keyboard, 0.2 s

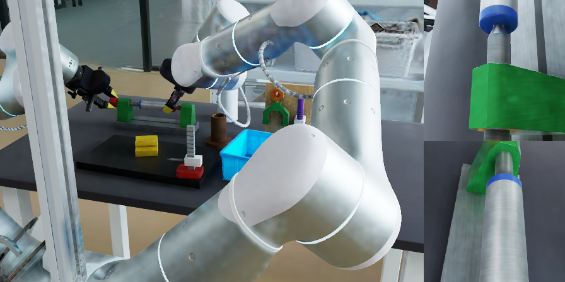R -126 487 1423, -50 79 36, 26 -26 93, 26. L -304 486 1471, 51 66 55, -19 71 -68, 28. Camera 560, 0 39 92, 100 1 0

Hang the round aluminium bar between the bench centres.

R> x26 L> z18
